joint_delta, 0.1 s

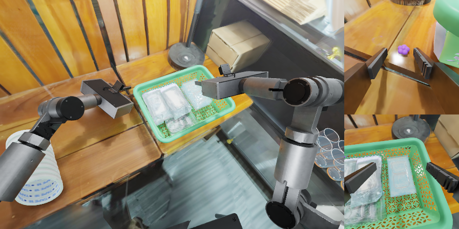R joints 141 -111 -79 -86 -18 89 -12, 606 -206 139, 71 6 -70, 8 -100 0, 81. L joints -136 -97 125 -44 -53 38 40, 698 54 18, 50 -66 -55, -80 -61 0, 41. Camera 286 68 559, 44 -23 -87, -26 -96 12

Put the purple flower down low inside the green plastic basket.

R492501499499502495499499 L500495498508497492507499
